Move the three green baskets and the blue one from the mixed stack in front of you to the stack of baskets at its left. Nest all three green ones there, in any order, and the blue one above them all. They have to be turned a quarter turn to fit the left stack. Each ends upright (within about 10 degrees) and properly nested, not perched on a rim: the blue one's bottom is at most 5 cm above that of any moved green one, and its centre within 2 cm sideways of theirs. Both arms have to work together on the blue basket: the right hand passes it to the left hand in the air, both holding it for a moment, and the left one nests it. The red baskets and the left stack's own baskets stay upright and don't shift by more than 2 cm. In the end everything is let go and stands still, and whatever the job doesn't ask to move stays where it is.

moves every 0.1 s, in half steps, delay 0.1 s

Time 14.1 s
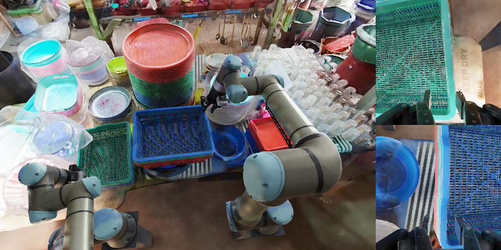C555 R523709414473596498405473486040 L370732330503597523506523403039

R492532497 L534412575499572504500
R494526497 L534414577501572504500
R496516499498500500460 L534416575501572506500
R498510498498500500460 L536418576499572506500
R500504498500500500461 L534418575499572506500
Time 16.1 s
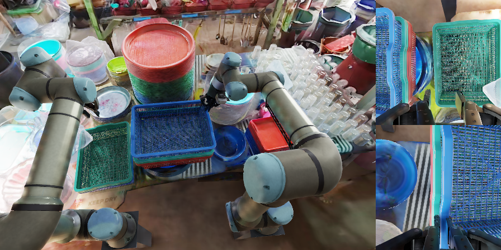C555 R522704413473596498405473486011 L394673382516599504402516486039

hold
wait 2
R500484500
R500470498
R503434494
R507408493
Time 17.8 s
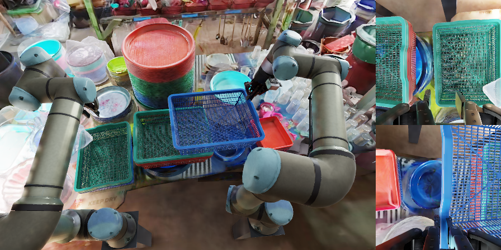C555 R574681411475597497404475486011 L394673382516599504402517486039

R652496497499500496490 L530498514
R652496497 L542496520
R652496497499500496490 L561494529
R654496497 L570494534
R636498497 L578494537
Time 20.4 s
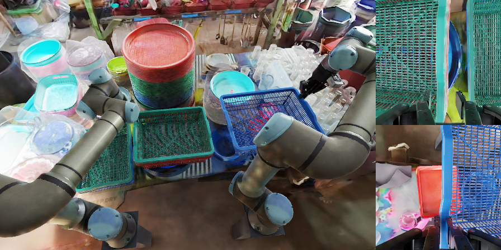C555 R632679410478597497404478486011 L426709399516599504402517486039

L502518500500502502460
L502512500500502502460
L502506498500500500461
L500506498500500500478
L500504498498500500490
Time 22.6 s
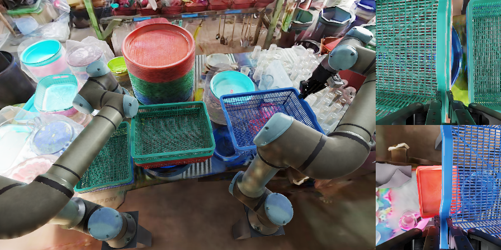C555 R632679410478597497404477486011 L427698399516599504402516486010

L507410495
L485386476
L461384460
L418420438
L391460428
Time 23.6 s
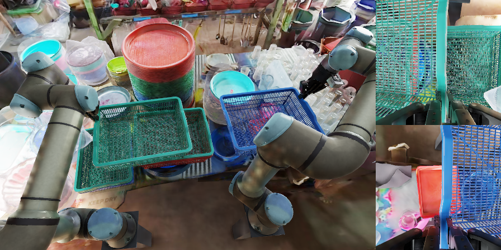C555 R632679410478597497404477486011 L395674375516599506404517477010

L399510387499446496490
L407512382499436496490
L413514383501432496490
L429516389501430496490
L439516399501430494490
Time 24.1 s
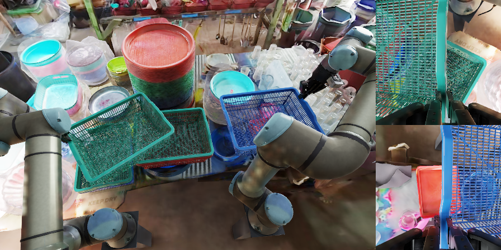C555 R632679410478597497404477486011 L372676349514598514425520436010

L456516411501430494490
L465516418501430494490
L479516430501430496490
L485516437501428496490
L496534453501428496490
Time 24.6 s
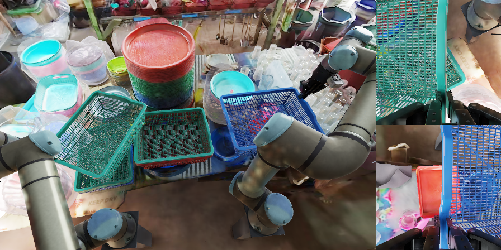C555 R632679410478597497404477486011 L364679330508597521472522407010

L503552464501428494490
L509598481501442494490
L509630491501454496490
L506652501500478498490
L501650504500490500490
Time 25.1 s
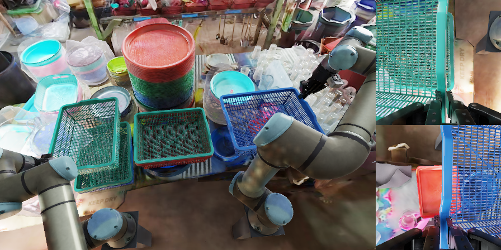C555 R632679410478597497404477486011 L365698324501597524519523405010

L499634504
L504618503
L506600503
L506594503
L504590501
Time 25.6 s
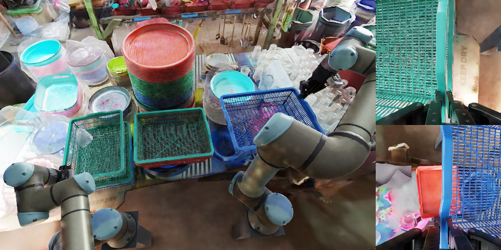C555 R632679410478597497404477486011 L365726325500597524521524405010

L504590501
L504588501
L504586501
L504566501
L502550500
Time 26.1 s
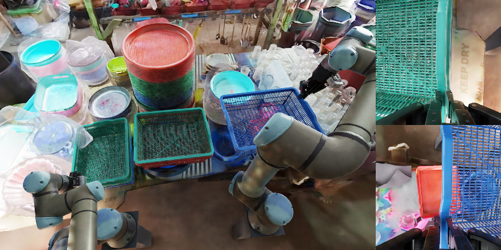C555 R632679410478597497404477486011 L366746325500597524521524405010

L502532500
L502530498
L502518498
L500510498
hold
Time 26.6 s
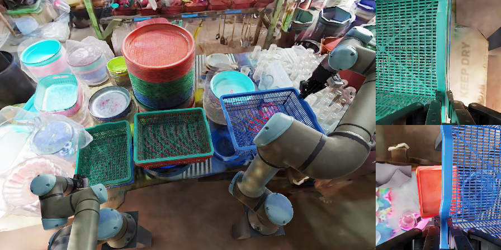C555 R632679410478597497404477486011 L367752326500597524521524405010

hold
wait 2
L500502498498500500530
L500504500498500500530
L500504500500500500530
L500500502502500500518
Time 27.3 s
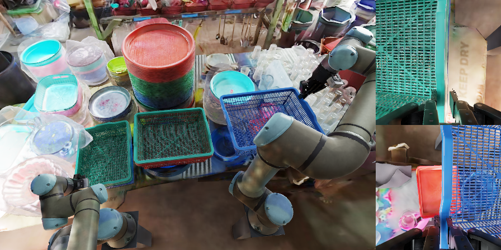C555 R632679410478597497404477486011 L367753325501597523521523405027

L501484496500500500505
L501468492
L505430495500502500500
L510406497
L534382531500518502500
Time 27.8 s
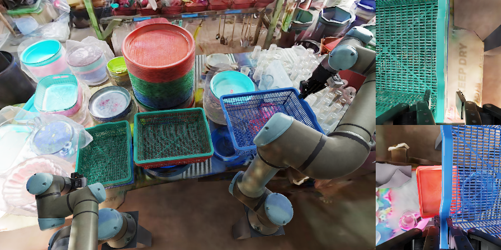C555 R632679410478597497404477486011 L367745324501597523520523405039

L552378560500530502500
L569388586499554504500
L570402591499564504500
L574416595499574506500
L570418593499574506500
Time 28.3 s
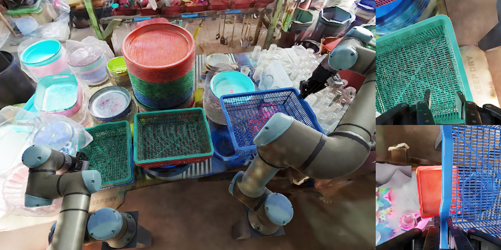C555 R632679410478597497404477486011 L380720340506597522486523404039

L570420593499576506500
L570420593499576504500
L570420593499576504500
L568420590499576504500
L568420590499576506500
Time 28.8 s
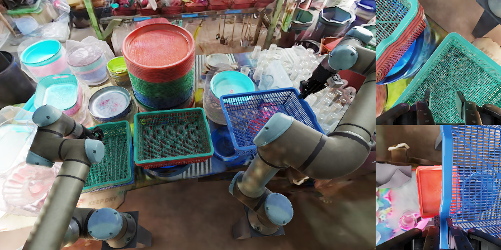C555 R632679410478597497404477486011 L396701361514598515432521430039

L570420591499574506500
L573416597499570506500
L575412599497566506500
L570420593497548504500
L561430581500532502500
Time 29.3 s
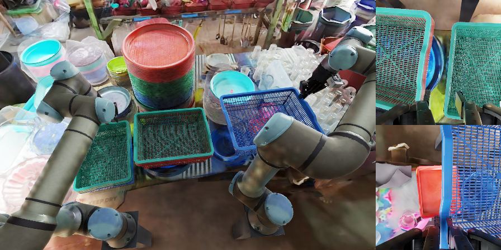C555 R632679410478597497404477486011 L412682383516599506404517477039

L543452556500514500500
L531464541500506500500
L514484516
L507492507
hold
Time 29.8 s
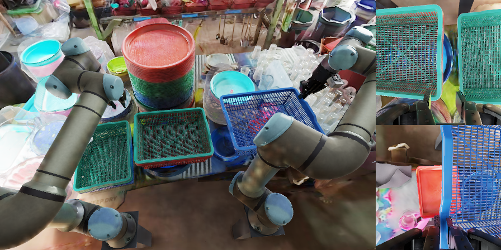C555 R632679410478597497404477486011 L420673394516599504402516486039

hold
L502514502
L503528505
L509560509
L512582512
L516610516
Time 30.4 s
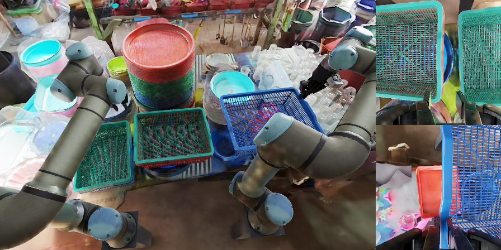C555 R632679410478597497404477486011 L421680395516599504402516486039

L518622519
L520624515
L519616511
L515588506
L510568503
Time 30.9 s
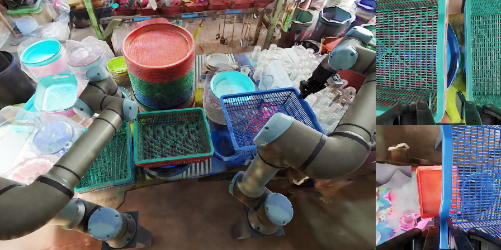C555 R632679410478597497404477486011 L425706399516599504402516486039

L506542501
L504532501
L504516501500500500460
L502510500500500500460
L500504500500500500461
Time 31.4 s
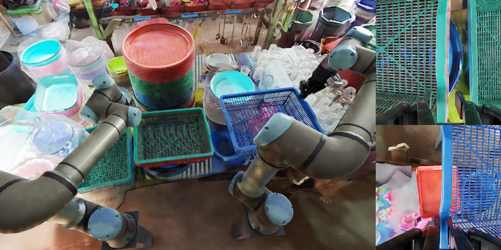C555 R632679410478597497404477486011 L427714399516599504402516486030

L500502500500500500478
L500502500498500500489
L500502500500500500489
L500494500500500500489
L500488500
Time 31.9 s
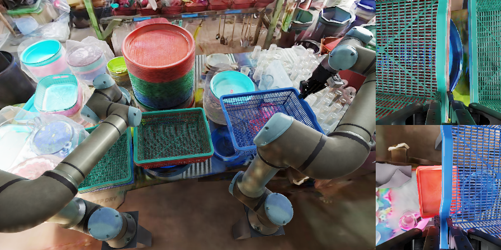C555 R632679410478597497404477486011 L427715399516599504402516486010

L502470500
L504456501
L504446501
L504448501
L504458501
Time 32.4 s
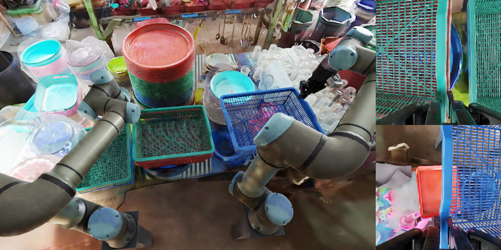C555 R632679410478597497404477486011 L427707399516599504402516486010

L502470500
L500486500
L500492502
hold
hold
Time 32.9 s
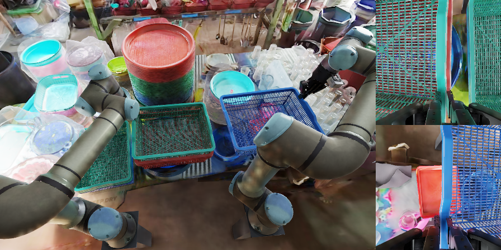C555 R632679410478597497404477486011 L427703399516599504402516486010

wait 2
L502484500
L502470498
L505434497
L507410493
L487386478
L465382463
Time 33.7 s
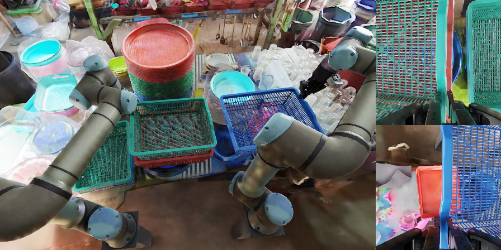C555 R632679410478597497404477486011 L428690398516599504402516486010

L421416441
L395456429
L372492421500496500490
L371498423498492500490
L377504414498478498490
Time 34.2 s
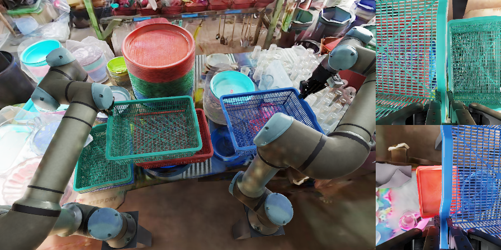C555 R632679410478597497404477486011 L407676384516599504402516485010

L384504405500466498490
L396508393501452496490
L403510385501444496490
L414512381501436494490
L420512380501432496490
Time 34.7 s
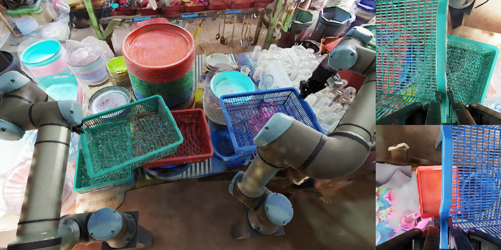C555 R632679410478597497404477486011 L382677360516598510413519454010

L435512388501432496490
L446514396501430496490
R486500498 L462514408501430494490
R472500496 L471514417501430494490
R438500493498500498490 L484514429501430494490
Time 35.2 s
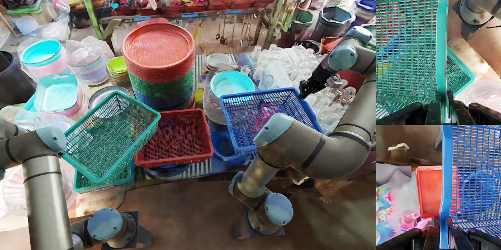C555 R631679409478597497404477486011 L368680336512598518452522415010

R415500490 L490514438501430496490
R383500486 L500522454501430496490
R369500484498498500490 L503528462501430496490
R359500482 L499574482501442496490
R359502482 L489614494501452496490
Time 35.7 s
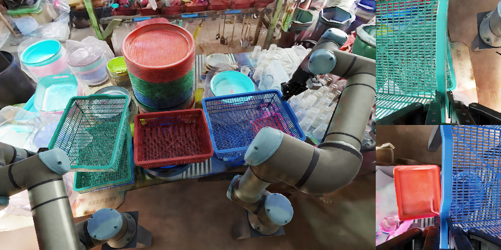C555 R608679407479598495403478486011 L367685324503597523505523403010

R359502484 L485646506500476498490
R359500486 L487646506500488500490
R358500488500496500490 L495630505
R358500488 L502612502
R358502492500494500490 L506596503
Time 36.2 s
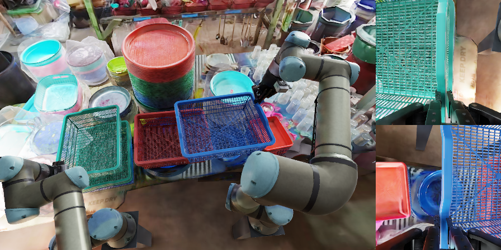C555 R575680403479598495404478485011 L365715324500597523521523405010

R358500492500494500490 L504592501
R358502492500492500490 L504588503
R358500492500494500490 L504588501
R357500494500494500490 L506586503
R357500494500494500490 L506584501
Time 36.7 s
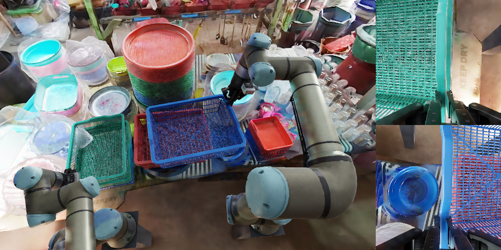C555 R542680401479598493404478480011 L366736325500597524521523405010

R357500494500494500490 L504564501
R358500492500494500490 L502548500
R358500492500494500490 L502530500
R358500492500494500490 L502528500
R374500492 L502516500
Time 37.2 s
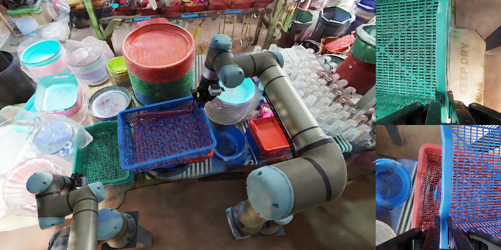C555 R510680400480598492405479476011 L366748325500597524521523405010

R388500490 L500510500
R422500491
R444500494
R476500499
R488500500
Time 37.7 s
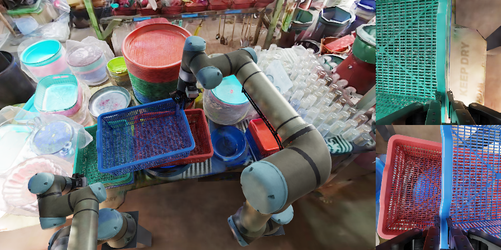C555 R490681398480598492406479475011 L366750325500597523521523405010

hold
hold
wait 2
L500500500500500500529
L500502500500500500529
L500502500500500500529
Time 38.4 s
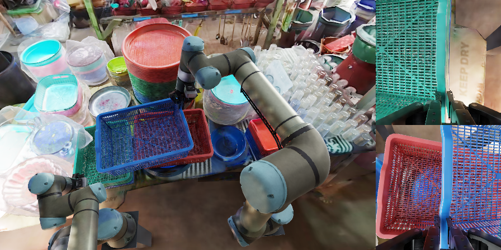C555 R489681398480598492406479475011 L366750325500597523521523405016

L500502500500500500518
L501484496500500500505
L501470492
L499432492
L497406492500502500500
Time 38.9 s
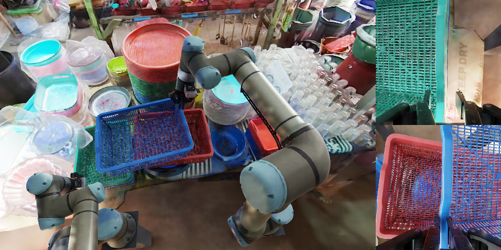C555 R489681398480598492406479475011 L366747324500597523521522405039

L494370503502514500500
L492354513502526500500
L490344531502544502500
L489346539500556502500
L489350547500568502500
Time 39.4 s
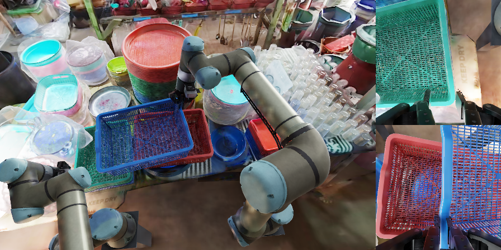C555 R489681398480598492406479475011 L365716327504597523502523403039

L489350549502572502500
L495352552502576502500
L500352555502574502500
L516356561502574502500
L527360566502574502500
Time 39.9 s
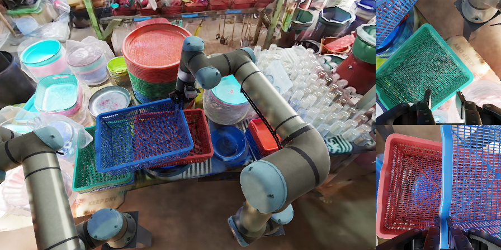C555 R489681398480598492406479475011 L364682338515597518447523418039

L544368573502576502500
L554374576502574502500
L570384580502566502500
L579392584500558502500
L580412576500540502500
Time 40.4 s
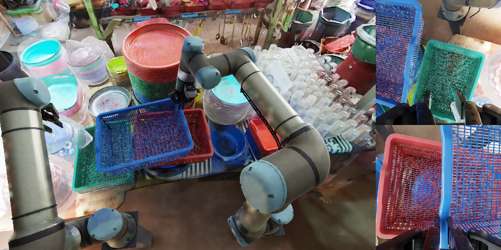C555 R489681398480598492406479475011 L375652355521597508411522460039

L573428567500526502500
L552452546502510500500
L538466534
L516486514
L509494507
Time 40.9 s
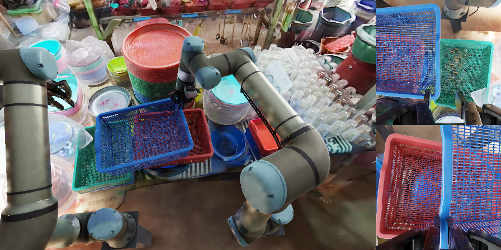C555 R489681398480598492406479475011 L388639367521598506406522474039

hold
hold
L504512503
L506526503
L514556504502500502500
L518578504
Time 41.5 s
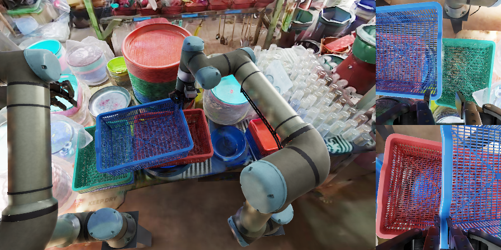C555 R489681398480598492406479475011 L389642368521598506406522474039

L523606507503498505500
L525620510505496505500
L525620510505498505500
L521610509
L515582506
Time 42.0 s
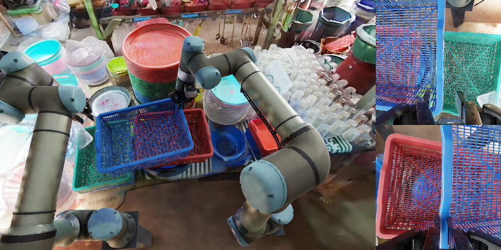C555 R489681398480598492406479475011 L394667370518598509406520474039

L513562506
L510538503
L506530503
L502516500500498500460
L502508502500498500460
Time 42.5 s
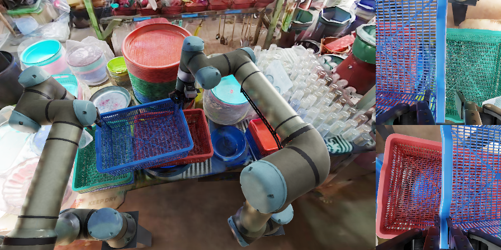C555 R489681398480598492406479475011 L397679371518598509406520474038

L502502500500500500462
L502500500500502500478
L502500500500500500494
hold
hold
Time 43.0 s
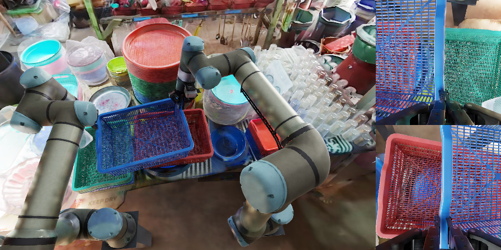C555 R489681398480598492406479475011 L396680371517598509406519473000

hold
hold
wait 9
L502496500500502500540
L502494500500502500540
L501494504497502495538
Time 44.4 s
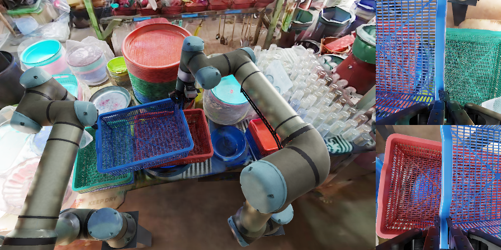C555 R489681398480598492406479475011 L396680371517598509406519473007

L499496508493502489525
L499498508493502491512
hold
hold
hold
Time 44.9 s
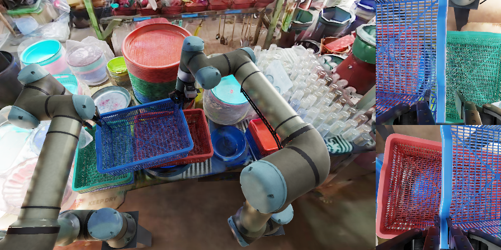C555 R489681398480598492406479475011 L396679372522597505406522474039

hold
L502504500
L502510500
L502516500
L500516500
L500512500502500498460
L500508500502500498460
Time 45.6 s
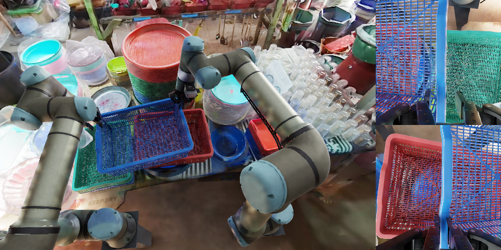C555 R489681398480598492406479475011 L397681372522597505406523474038

L500504500500500500462
L500502500498500500479
L500502500500500500489
L500500500500500500489
L500500500500500500489
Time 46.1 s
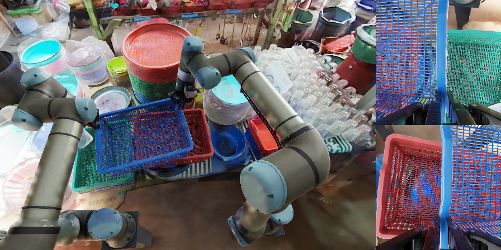C555 R489681398480598492406478475011 L397682372523597506406523474010

hold
hold
hold
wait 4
R502498500500500500530
R502498500500500500530
